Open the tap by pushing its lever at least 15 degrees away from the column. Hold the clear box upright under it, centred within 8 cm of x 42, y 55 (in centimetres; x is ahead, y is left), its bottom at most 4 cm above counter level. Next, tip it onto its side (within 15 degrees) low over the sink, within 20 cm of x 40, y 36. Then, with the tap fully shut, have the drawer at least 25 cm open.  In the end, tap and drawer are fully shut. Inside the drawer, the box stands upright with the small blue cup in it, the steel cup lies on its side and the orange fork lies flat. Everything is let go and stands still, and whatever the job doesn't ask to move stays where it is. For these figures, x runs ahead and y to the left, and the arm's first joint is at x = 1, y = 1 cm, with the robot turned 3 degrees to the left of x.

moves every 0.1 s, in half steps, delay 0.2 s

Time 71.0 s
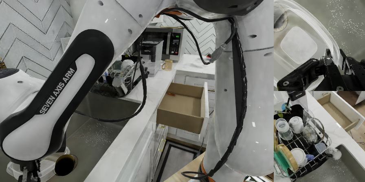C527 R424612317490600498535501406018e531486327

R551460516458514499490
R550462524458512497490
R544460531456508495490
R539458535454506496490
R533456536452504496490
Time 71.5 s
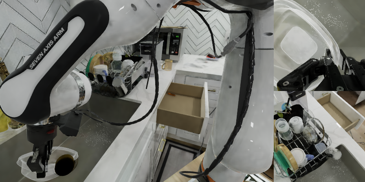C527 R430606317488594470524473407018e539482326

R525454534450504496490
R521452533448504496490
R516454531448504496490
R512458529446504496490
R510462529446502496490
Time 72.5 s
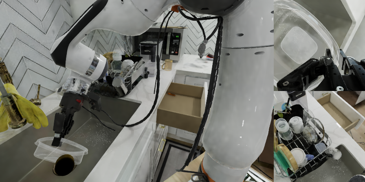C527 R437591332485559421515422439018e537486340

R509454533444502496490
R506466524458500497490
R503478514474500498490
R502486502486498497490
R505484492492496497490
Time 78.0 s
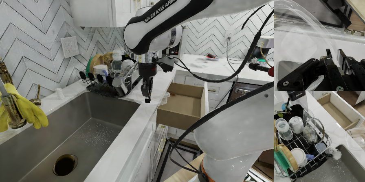C527 R515583385506600497472498404018e575484291

R566514553518498503490
R573516561518498503490
R560514550516498503490
R560514552516498503490
R562516555516496503490
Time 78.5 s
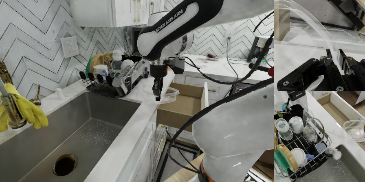C527 R528586395508600504469506405018e575484289

R569518563516496503490
R556516554512496503490
R556518556510498503490
R559520562510498501490
R565522569512498501490
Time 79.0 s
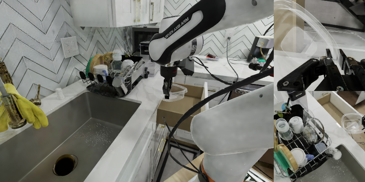C527 R540588403509599510466513407018e573484290

R555520558510496501490
R557520560510496501490
R557520564512496501490
R566520571512498501490
R555516562510496501490
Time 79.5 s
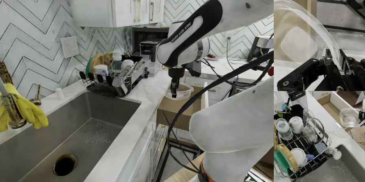C527 R551592412510599514464517408018e571482295

R553522566510496501490
R554526572510496501490
R560532578510498499490
R547526563508496499490
R543536565508496499490
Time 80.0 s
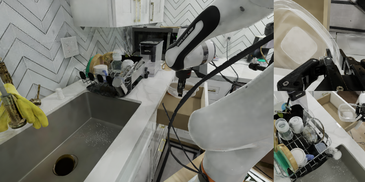C527 R562596422510598519462521410018e569480304

R539542569508496499490
R544550575508496499490
R544564577506494500490
R542572579506494500490
R538578579506494498490
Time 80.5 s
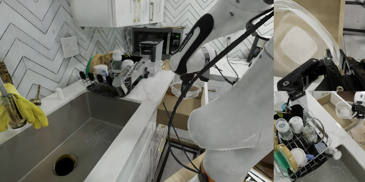C527 R570603431511597521460523411018e568478318

R529560564506494498490
R525562562504494498490
R523564564506494500490
R525572568506494500490
R521562559506494500490
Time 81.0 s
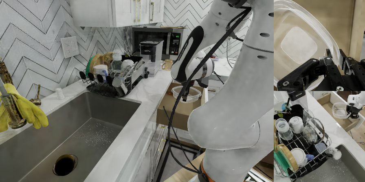C527 R576615440511597521460523411018e567480337

R520570555504494500490
R518576551506496500490
R516584551506496502490
R513566543506496502490
R509568535506496500490
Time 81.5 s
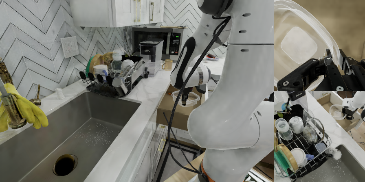C527 R579628447511597521461523411018e566485353

R506564528506496500490
R502560522506496500490
R502554520506496502490
R500544520508496501490
R500528520508498501490
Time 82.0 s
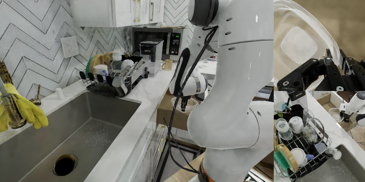C527 R580642449511597520461523411018e565492366

R502520520508498501490
R501516518508498501490
R501514518508498501490
R501514516508498499490
R501514516508498499490
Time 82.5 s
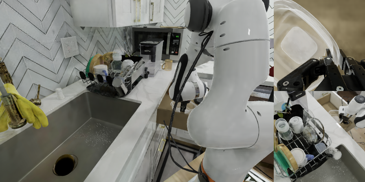C527 R580648450511597520462523411018e565496371

R501514516508498499490
R501512512506498500490
R501510510
R501508508
R500506506
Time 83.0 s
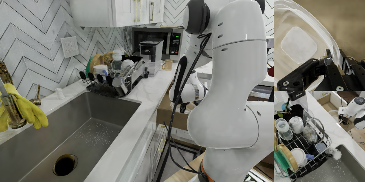C527 R580651451511597522462524411018e565498374

R500506506
R500506504
R500506504
R500504502
hold
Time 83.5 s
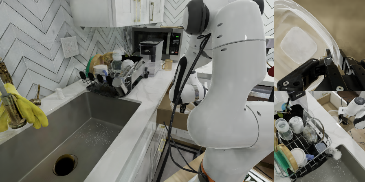C527 R580651452511597523462525411018e565498374

hold
hold
R500502500500498500526
R500502500500498500526
R500502500500498500526
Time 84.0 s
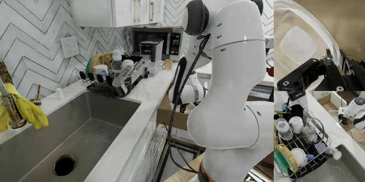C527 R580651452510597523462525411018e565499375

R500498502500500500519
R500492506502500500510
R501488508
R498488504
R500490500
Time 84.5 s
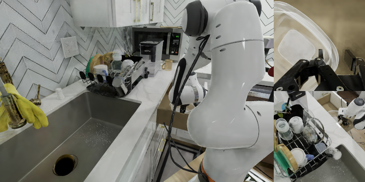C527 R581653452511597523462525411045e565499375

R500492498
R500492496
R500492496
R500494496
R500496494
R499458488
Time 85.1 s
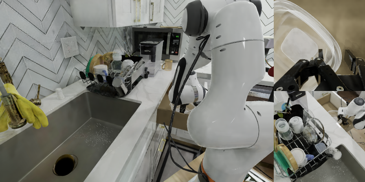C527 R580652453510597524462526411045e565499375

R497420482
R486384473496500502500
R475360464494500502500
R460346451490498505500
R445344442488498507500
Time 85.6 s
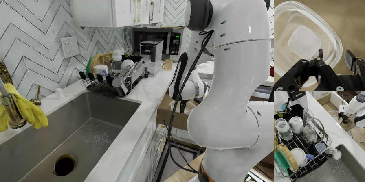C527 R580642453510596525462527411045e565494368

R435344437487498509500
R431348435487498511500
R425356436489498511500
R419366436489498511500
R409380437491496511515
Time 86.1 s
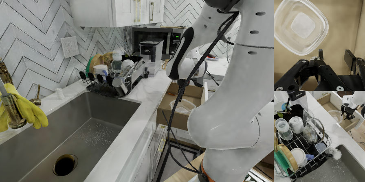C527 R569615446505598519461520410045e565481342

R401390439491496513515
R406412447493496511513
R414430454495498508500
R421444460495500508500
R444464470494502504500
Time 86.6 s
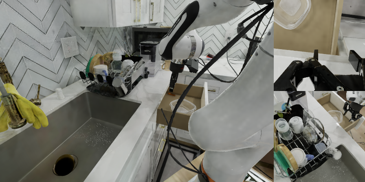C527 R551593437496599515464513408060e566478320

R444466474494502504500
R438466475496502504500
R426460474496502506500
R438464479496502504500
R436462479496502504500
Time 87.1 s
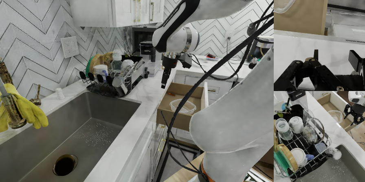C527 R538586431491599514467510406059e568478313

R432458479494502504500
R424454478494502506500
R437460483494502504500
R435460483494502504500
R433460483494502504500
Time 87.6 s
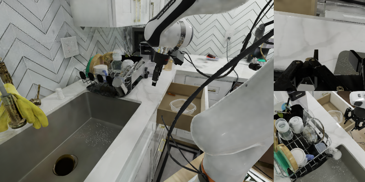C527 R524580426486598513469508405059e569478309

R422456480494502506500
R435462485496502504500
R433462485496502504500
R429462483494502504500
R420460482494502504500
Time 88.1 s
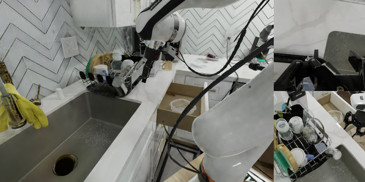C527 R511573422480597512471506404059e570479307

R435468487494502502500
R431470487496502504500
R425472490494502504500
R415472488494502506500
R429478493494504504500
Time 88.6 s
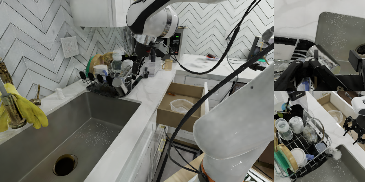C527 R498568418475596511473504404059e570479307

R424484498496504504500
R418486500496504504500
R406486501496502506500
R420490506496504504500
R417492510498504506500
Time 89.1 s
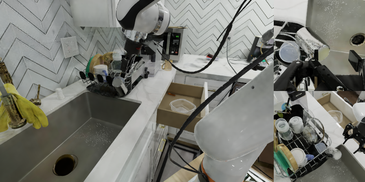C527 R485563413470595510475502403059e569479308

R411494513499504508500
R397494512501504510500
R415498513500504506500
R411502513500506506500
R405502515499506508500
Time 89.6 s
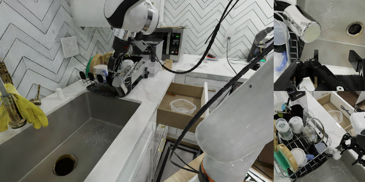C527 R470561411465593509476501403059e567478312

R393502514499506510500
R409504515499504508500
R407508517499504508500
R401510518501506510500
R391512516501506510500
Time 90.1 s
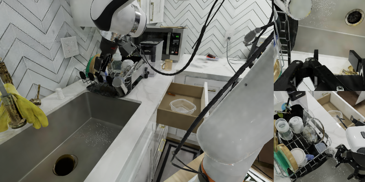C527 R456561409460591510477500403059e562478317

R405512515501506508500
R401514516499504510500
R399514518499504510500
R389514517499506512500
R403514515499506510500
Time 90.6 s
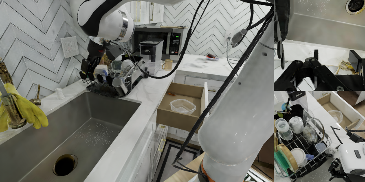C527 R441562408455589512477501403059e557478323

R399516516499506510500
R395516516501504510500
R387516517501504512500
R401516518501504508500
R399518518501504508500
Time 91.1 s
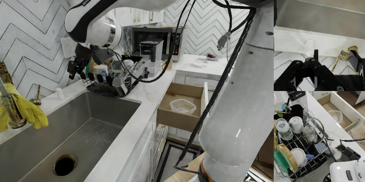C527 R426563408449585512476500403059e550480330

R395518520503504508500
R387518519503504510500
R401518518501504508500
R399522518501504510500
R395524520501504510500
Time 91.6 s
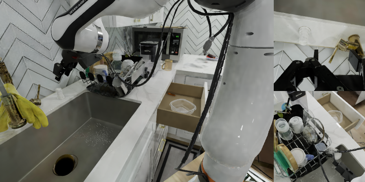C527 R410564407445582514476500403059e542483337

R387526521503504510500
R407522519501504508500
R409536523500504506500
R416542529500504506500
R418546530502504506500
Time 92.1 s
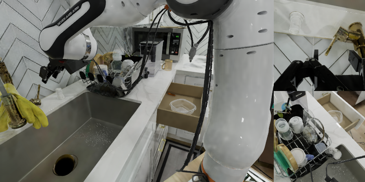C527 R396567406440579514476500403059e533488343

R434540529500504504500
R442542529
R452538530
R456536529
R460534527
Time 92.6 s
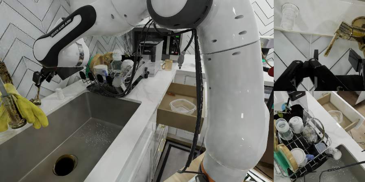C527 R386573407438578514477499403059e526494348

R464532525
R468530523
R470530522
R470528522
R472528522
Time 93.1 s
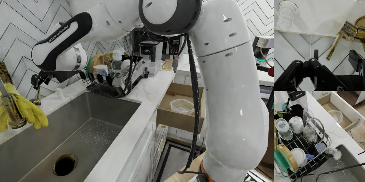C527 R382576409438578514477499403059e522497350

R476524522
R480520522
R481516519
R483514519
R485514515
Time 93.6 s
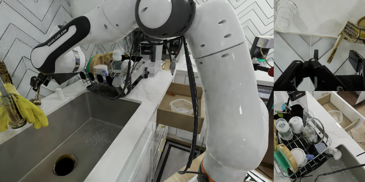C527 R380579409438577514476499403059e520499351

R489510511
R494506506
hold
hold
R504496498
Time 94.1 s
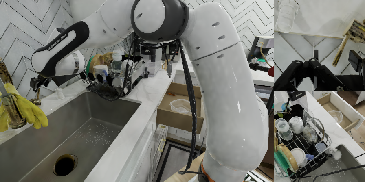C527 R378581412438577515475499403059e518502353

R504498496
R506498496
R506498498
R506498498
R506498498
R506498498
R506500498
R506500498
R506500498
R506500498
R506500498
R506502498
R504502500
hold
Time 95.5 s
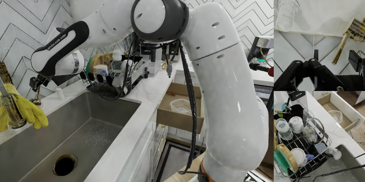C527 R378580412438577516475499403059e518502353

hold
hold
R495496488500500500464
R488492477500500500464
R483488465500500500466
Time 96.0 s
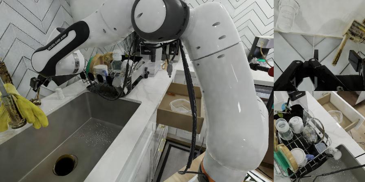C527 R379580412438577516475499403058e519501353

R481484457500500500476
R481486459502500500486
R483490459500500498495
R483498459
R488502469
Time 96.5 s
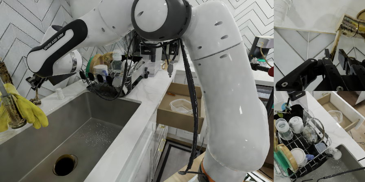C527 R376577407438577516474500403023e518500351

R490504473
R492504475
R490504473
R490502469
R490502471
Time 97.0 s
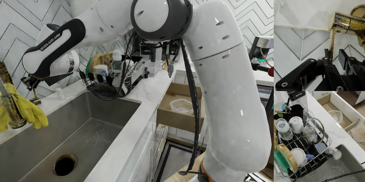C527 R374576404438576517474500404024e518500349

R492504475
R495504482
R497506486
R497506488
R497506488
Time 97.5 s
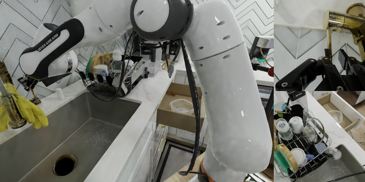C527 R373575401438576517474500403024e517500348

R497506488
R497504490
R497504490
R495504492
R495504492
R495504492
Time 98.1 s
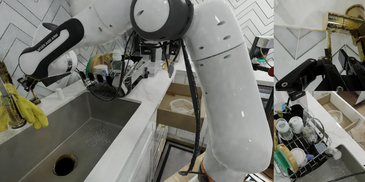C527 R374576401438577517474500403024e517499347

R512484497500500500522
R528464502500500500522
R551452508498504498520
R574442518498508496511
R596458527493516490534
